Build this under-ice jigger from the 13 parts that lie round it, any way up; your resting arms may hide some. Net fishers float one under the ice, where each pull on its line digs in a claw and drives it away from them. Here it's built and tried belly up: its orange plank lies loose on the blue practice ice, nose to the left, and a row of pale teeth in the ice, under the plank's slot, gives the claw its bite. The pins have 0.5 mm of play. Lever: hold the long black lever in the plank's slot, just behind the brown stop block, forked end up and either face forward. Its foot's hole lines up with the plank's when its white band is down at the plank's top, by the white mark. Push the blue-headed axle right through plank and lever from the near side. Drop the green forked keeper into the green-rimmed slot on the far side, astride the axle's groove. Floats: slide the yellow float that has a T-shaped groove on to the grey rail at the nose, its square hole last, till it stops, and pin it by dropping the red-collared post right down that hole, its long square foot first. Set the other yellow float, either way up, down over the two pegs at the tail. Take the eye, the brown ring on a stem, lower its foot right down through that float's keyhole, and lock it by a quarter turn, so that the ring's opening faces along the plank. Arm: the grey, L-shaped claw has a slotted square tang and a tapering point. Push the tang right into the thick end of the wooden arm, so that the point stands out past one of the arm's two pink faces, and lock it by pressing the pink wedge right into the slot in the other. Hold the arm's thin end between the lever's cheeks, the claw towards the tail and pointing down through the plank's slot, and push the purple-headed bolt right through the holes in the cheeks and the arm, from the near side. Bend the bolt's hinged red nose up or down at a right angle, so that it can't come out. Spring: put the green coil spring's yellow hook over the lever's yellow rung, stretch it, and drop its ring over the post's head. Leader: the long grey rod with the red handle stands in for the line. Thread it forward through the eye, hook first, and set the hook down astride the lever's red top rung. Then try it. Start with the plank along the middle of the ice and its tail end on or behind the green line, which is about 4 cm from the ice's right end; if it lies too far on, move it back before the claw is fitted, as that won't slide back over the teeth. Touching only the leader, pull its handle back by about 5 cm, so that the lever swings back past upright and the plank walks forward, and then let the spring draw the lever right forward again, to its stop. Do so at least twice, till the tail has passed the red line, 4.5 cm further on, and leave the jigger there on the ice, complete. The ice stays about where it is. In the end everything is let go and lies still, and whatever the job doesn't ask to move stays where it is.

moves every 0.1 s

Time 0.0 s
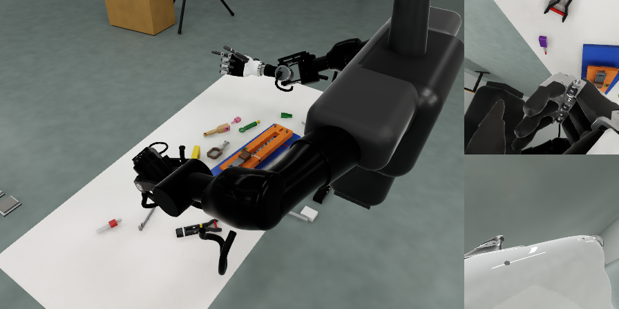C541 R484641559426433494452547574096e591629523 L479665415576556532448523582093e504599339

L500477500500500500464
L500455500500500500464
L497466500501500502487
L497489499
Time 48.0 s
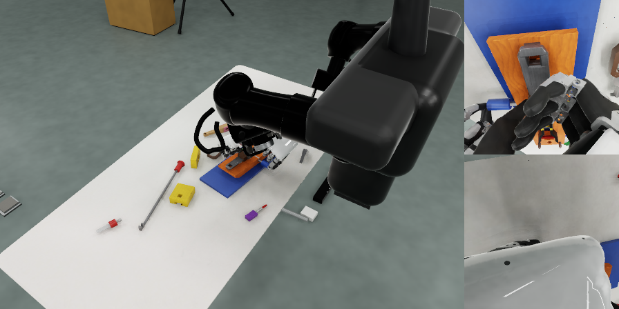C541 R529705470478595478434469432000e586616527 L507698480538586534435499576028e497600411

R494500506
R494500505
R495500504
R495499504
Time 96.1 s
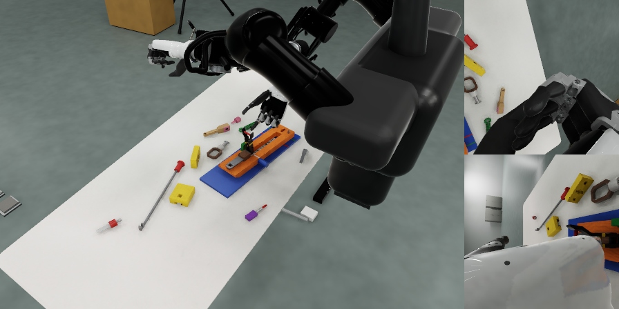C541 R508663482415538465526590534088e577569516 L449627493474586544441450563026e506565408

R505496505e503491498
R505496505e503491497
R505497505
R504497505
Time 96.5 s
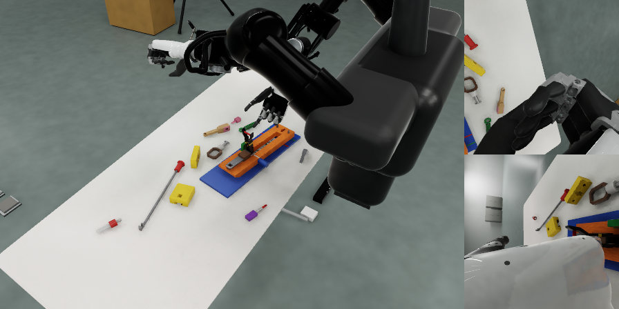C541 R510662484415538465526590534088e578566516 L449627493474586544441450563026e506565408

R503497504
R502498502
hold
hold
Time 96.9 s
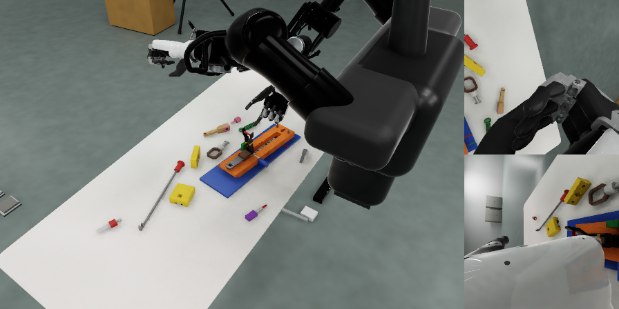C541 R511661485415538465526590534088e579566516 L449627493474586544441450563026e506565408

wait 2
R502504506504499500500e499500500
R507512521513495500500e499502501
R511518532519491499500e500503502
R509515527514493499500e500504503
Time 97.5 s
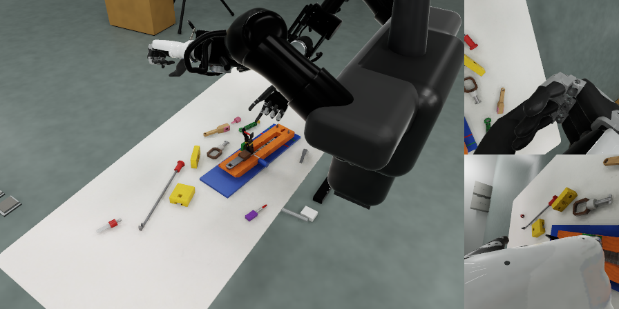C541 R513665493418544465522583552088e579566516 L449627493474586544441450563026e506565408

R504507513506498500500e500502502
R501502504
hold
hold
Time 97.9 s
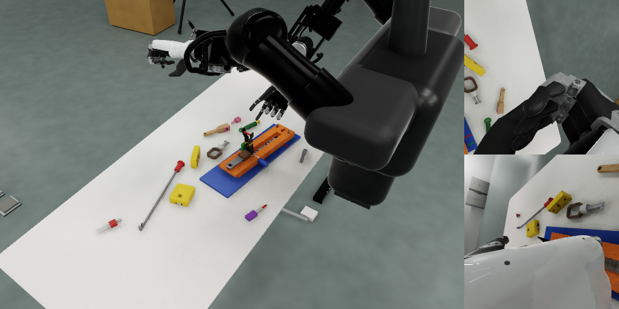C541 R514666495418545465521581555088e579567517 L449627493474586544441450563026e506565408

hold
L500492500500500500540
L500485501500500500540
L500487501500500500529
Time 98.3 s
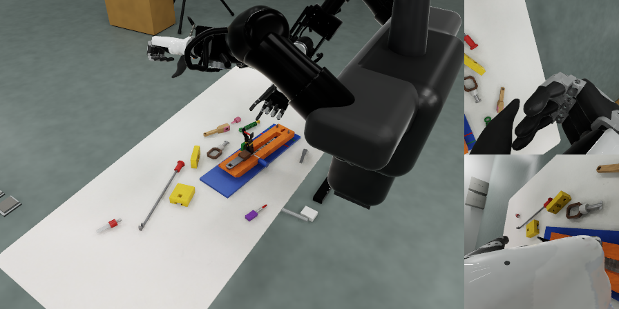C541 R514666495418545465522581555088e579567517 L448624493474586543441450564064e507564407

L500494501500500500512
L500499500500500500506
hold
hold
L499512495500500496500e496503498
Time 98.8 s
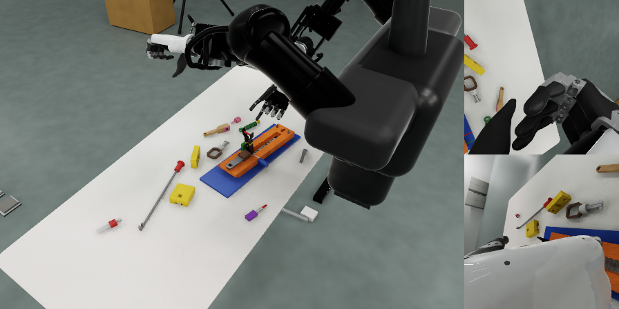C541 R514666495418545465522581555088e579567517 L448624492474586543441450564070e506564406

L498545481500497487500e488512495
L498585459499492476500e479524491
L504614440498489467500e473534487
L512621426499485465500e473540483
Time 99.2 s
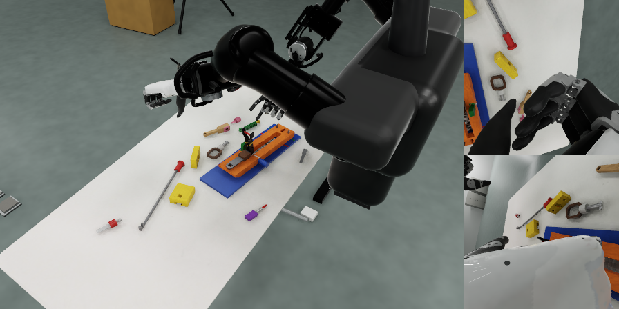C541 R514666495418545465522581555088e579567517 L449657475501591542420475555070e499573403

L520616419499481467500e475542480
L525599421499481472500e480540479
L524575432499484479500e486532481
L517546455499489487500e492521487
